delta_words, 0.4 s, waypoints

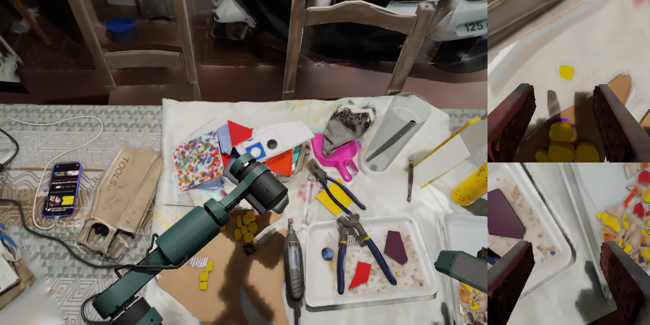R 440 715 140, 17 94 30, 88 -1 -47, 41. L 36 788 350, 16 96 22, 79 0 -61, 34. Camera 848, -1 87 50, 100 2 0

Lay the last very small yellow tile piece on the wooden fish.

R right 0 open 1 L right 7 down 47 away 11 tipaway 1 cw 6 tipleft 1 close 1
